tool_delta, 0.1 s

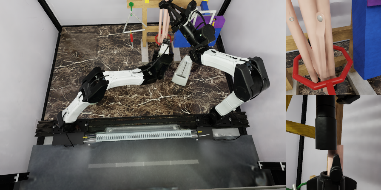R 118 473 603, -64 -45 62, 71 -5 70, 17. L 115 695 559, 24 18 95, 97 3 -25, 51. Camera 878, -1 92 38, 100 1 0

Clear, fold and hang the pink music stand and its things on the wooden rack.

R503500499501502499483 L503500499501500500459
